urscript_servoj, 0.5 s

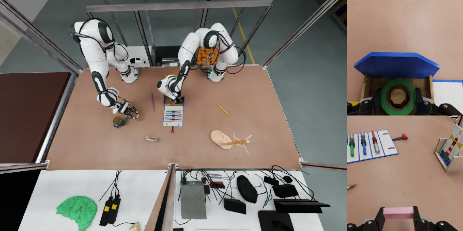R joints 25 17 -20 -137 95 132 -146, 524 -347 86, 28 72 -63, 94 -35 2, 45. L joints -85 47 28 -96 -2 108 -146, 327 93 26, 2 56 -83, 100 -5 0, 50. Camera 859 38 1039, -33 -2 -94, 0 100 -2
servoj([0.4303, 0.3047, -0.3419, -2.3862, 1.6620, 2.2974, -2.5427]) # right
rq_move(127) # right
servoj([-1.4795, 0.8118, 0.4922, -1.6721, -0.0410, 1.8926, -2.5432]) # left
rq_move(111) # left

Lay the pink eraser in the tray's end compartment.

servoj([0.4496, 0.2847, -0.3542, -2.4026, 1.6183, 2.3012, -2.5023]) # right
rq_move(242) # right
servoj([-1.4813, 0.8120, 0.4945, -1.6739, -0.0418, 1.8945, -2.5420]) # left
rq_move(226) # left
